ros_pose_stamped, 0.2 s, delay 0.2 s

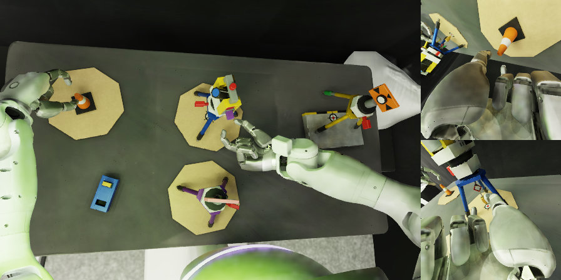R 466 -62 89, 80 59 6, 52 -75 41, 36, tips -52 -68 200, -49 -111 199, -29 -73 101, -9 -77 96, 11 -85 87. L 585 358 106, 14 -46 -88, 96 28 0, 42, tips -48 71 197, -47 121 197, -23 80 98, -2 81 92, 15 86 84. Camera 324 163 857, 14 -20 -97, -11 -98 19
right_pose: {position: {x: 0.4660, y: -0.0619, z: 0.0891}, orientation: {x: -0.591, y: -0.349, z: -0.723, w: 0.076}}
right_gripper: {position: 0.0356}
right_thumb: {thumb_x: -0.0524, thumb_y: -0.0680, thumb_z: 0.1999}
right_index: {index_x: -0.0494, index_y: -0.1112, index_z: 0.1986}
right_middle: {middle_x: -0.0291, middle_y: -0.0735, middle_z: 0.1008}
right_ring: {ring_x: -0.0090, ring_y: -0.0768, ring_z: 0.0960}
right_little: {little_x: 0.0105, little_y: -0.0845, little_z: 0.0871}
left_pose: {position: {x: 0.5848, y: 0.3581, z: 0.1065}, orientation: {x: 0.583, y: 0.774, z: -0.148, w: 0.199}}
left_gripper: {position: 0.0415}
left_thumb: {thumb_x: -0.0484, thumb_y: 0.0710, thumb_z: 0.1973}
left_index: {index_x: -0.0472, index_y: 0.1213, index_z: 0.1965}
left_middle: {middle_x: -0.0232, middle_y: 0.0801, middle_z: 0.0982}
left_ring: {ring_x: -0.0023, ring_y: 0.0811, ring_z: 0.0924}
left_little: {little_x: 0.0150, little_y: 0.0857, little_z: 0.0840}

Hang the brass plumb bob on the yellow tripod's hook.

right_pose: {position: {x: 0.4827, y: -0.0361, z: 0.0405}, orientation: {x: -0.699, y: -0.173, z: -0.689, w: 0.080}}
right_gripper: {position: 0.0380}
right_thumb: {thumb_x: -0.0523, thumb_y: -0.0683, thumb_z: 0.1998}
right_index: {index_x: -0.0491, index_y: -0.1106, index_z: 0.1984}
left_pose: {position: {x: 0.5847, y: 0.3581, z: 0.1063}, orientation: {x: 0.582, y: 0.774, z: -0.148, w: 0.199}}
left_gripper: {position: 0.0443}
left_thumb: {thumb_x: -0.0483, thumb_y: 0.0712, thumb_z: 0.1972}
left_index: {index_x: -0.0471, index_y: 0.1210, index_z: 0.1965}
left_ring: {ring_x: -0.0023, ring_y: 0.0812, ring_z: 0.0924}
